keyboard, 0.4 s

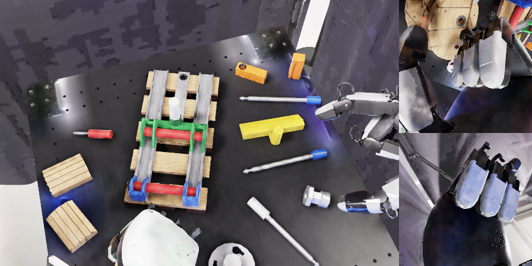R 176 539 269, -99 8 -15, 17 27 -95, 94, tips 26 129 74, 28 10 82, 25 75 6, 39 75 -6, 52 74 -22. L -71 662 149, 0 100 1, 29 -1 96, 45, tips 23 -102 70, 21 -32 73, 23 -72 9, 39 -70 -3, 56 -67 -12. Camera 698, 0 87 49, 100 0 0

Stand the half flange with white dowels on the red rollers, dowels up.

R> a7 r2 w1 i2 q3 l1 x40 thumb 1 -5 0 index 1 5 0 L> d3 r11 w7 k1 e3 l2 x45
